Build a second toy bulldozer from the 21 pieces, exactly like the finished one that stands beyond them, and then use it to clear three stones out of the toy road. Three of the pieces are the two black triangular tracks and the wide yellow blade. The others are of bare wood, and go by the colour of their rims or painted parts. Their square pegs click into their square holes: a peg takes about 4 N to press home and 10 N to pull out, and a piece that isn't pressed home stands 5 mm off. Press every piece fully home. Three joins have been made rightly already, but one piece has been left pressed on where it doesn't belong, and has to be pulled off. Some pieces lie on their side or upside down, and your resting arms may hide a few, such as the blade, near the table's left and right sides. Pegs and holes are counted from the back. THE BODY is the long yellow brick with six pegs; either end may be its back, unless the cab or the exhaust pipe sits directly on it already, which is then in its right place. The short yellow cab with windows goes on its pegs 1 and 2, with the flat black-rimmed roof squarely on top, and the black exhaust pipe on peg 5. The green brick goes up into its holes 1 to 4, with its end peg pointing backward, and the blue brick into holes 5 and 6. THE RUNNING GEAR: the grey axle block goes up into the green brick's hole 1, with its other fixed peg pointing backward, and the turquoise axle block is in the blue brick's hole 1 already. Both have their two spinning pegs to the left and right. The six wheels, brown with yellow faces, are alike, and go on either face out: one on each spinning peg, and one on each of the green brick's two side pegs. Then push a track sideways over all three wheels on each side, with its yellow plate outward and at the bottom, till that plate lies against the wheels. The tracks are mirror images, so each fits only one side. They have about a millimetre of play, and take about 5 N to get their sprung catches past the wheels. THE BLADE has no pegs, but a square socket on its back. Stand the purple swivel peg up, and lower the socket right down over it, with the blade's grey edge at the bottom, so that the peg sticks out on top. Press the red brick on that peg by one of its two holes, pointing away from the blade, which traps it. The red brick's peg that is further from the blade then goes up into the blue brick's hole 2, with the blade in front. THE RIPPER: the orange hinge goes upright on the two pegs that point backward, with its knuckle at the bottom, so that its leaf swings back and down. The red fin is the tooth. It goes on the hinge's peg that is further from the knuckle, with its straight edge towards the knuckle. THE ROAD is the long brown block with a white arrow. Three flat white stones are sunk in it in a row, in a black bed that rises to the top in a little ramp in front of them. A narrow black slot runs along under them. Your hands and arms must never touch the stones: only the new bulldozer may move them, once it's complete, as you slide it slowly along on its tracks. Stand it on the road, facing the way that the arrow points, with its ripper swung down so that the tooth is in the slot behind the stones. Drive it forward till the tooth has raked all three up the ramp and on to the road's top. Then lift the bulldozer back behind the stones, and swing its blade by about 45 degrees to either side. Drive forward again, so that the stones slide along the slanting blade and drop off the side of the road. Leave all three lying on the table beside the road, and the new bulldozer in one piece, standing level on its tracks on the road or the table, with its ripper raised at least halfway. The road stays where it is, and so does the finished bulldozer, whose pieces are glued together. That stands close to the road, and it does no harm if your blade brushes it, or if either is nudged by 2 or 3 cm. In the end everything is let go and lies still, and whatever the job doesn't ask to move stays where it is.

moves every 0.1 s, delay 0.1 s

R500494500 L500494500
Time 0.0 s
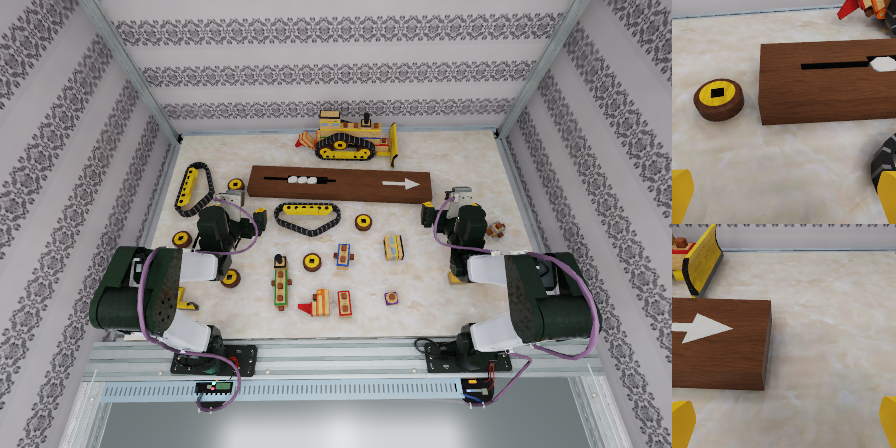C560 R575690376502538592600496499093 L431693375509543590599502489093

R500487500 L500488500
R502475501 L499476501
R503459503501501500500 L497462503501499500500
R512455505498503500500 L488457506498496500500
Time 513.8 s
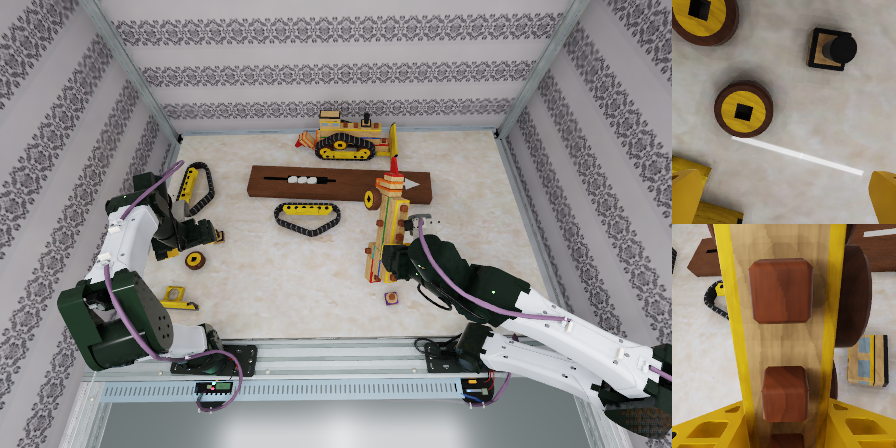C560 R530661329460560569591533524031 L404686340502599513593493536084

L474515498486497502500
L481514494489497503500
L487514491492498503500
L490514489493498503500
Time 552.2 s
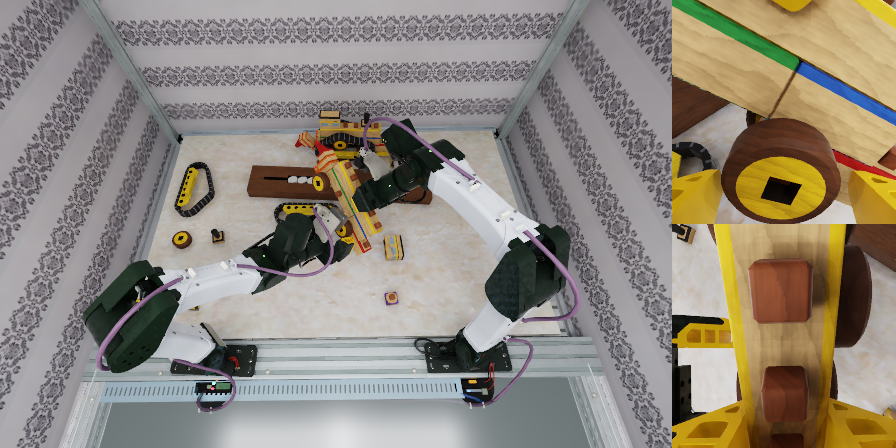C560 R514662359443582511570540559031 L502678349567545559566498425064

R501501502 L502493503
L502493503
L502493503
R498500499 L502493504
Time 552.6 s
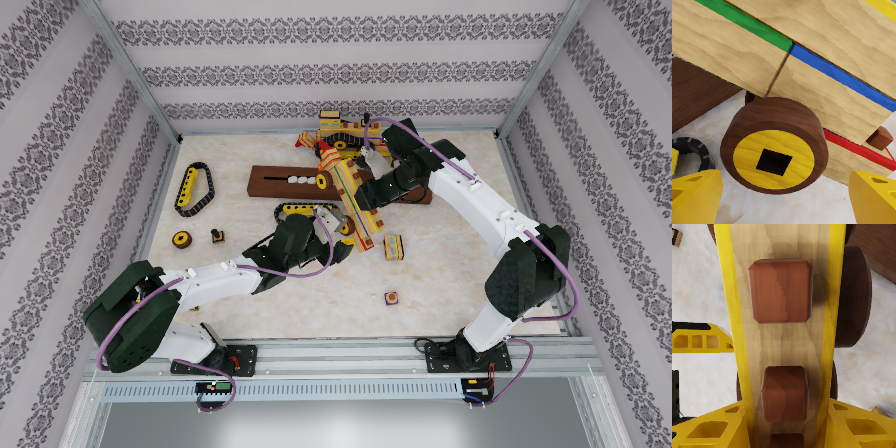C560 R515663360445583513572538559031 L502678349567546558566498425064

L496489499
R499499499 L491486494
R499498499 L478481491501497500500
R499497499 L468472490501496500500
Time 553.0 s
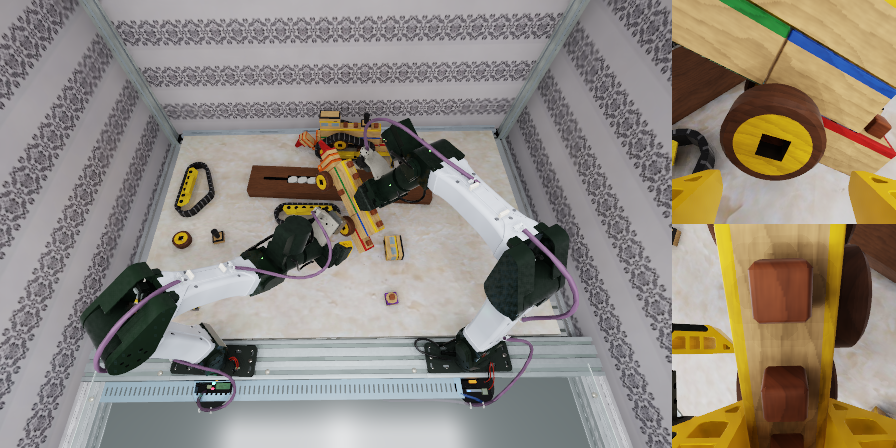C560 R515663360446583513572538558031 L499679347566548557566498425064

R499497499 L474474495501496499500
R499497499 L471482501498493502500
R499497499 L466494505494491506500
R499497499 L461496507493489507500
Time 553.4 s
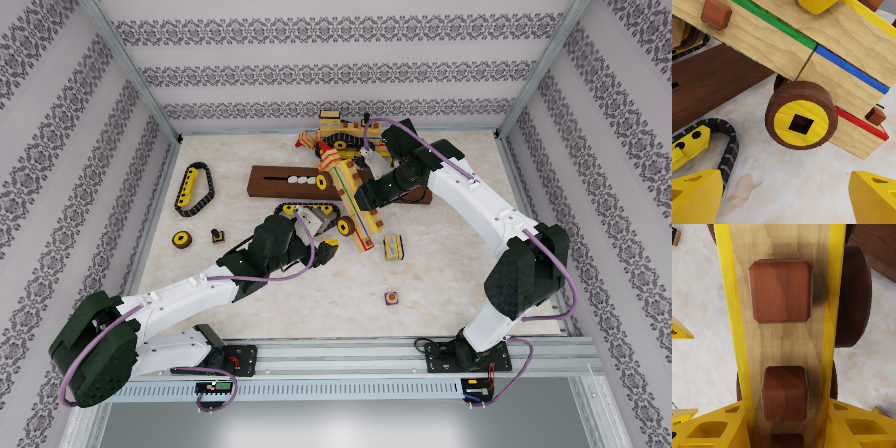C560 R515663360446583513572538558031 L489675346561551561571497430064

R499497499 L458489507493488506500
R499497499 L458483505494487505500
R499497499 L462480505495488505500
R499497498 L462482507494487505500
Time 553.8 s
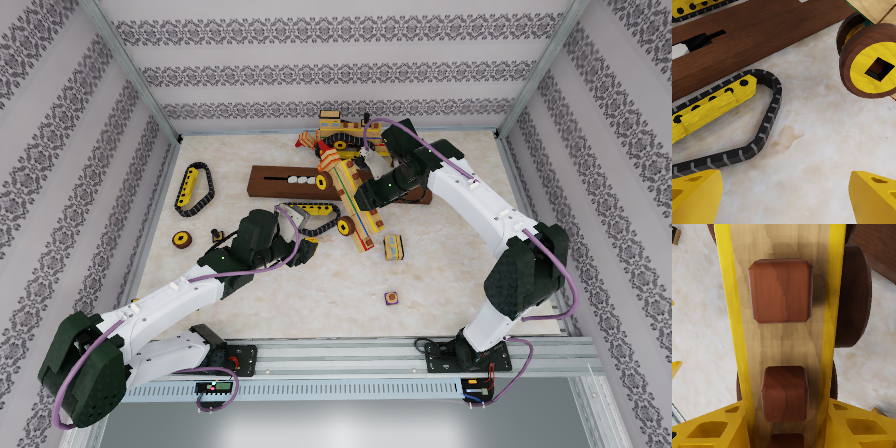C560 R515663360446583513571538559031 L476676347550560562579497439064

R499498498 L460486511493486506500
R499499498 L468487510494488505500
R499499498 L468490513494487505500
R499499498 L466492516492486505500
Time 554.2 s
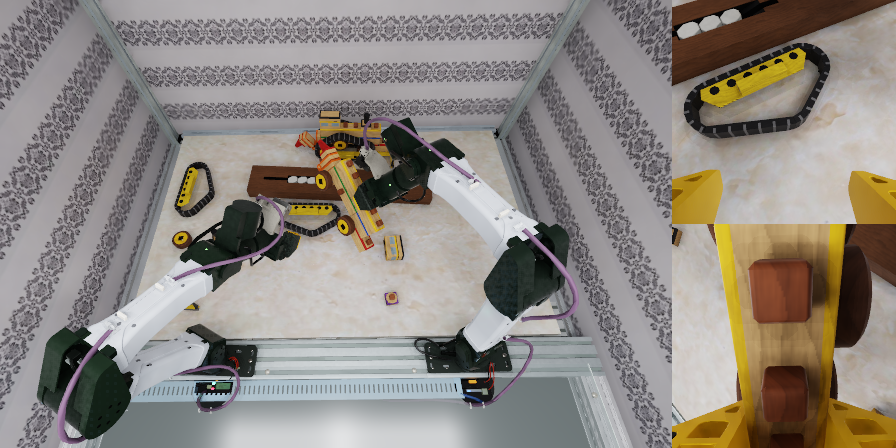C560 R515663360446583513571537559031 L464676349537570561587496451064

R499499498 L471492516494488504500
R499499498 L469495516493487505521
R499500498 L467496514492487505521
R499500498 L472494513493488504511
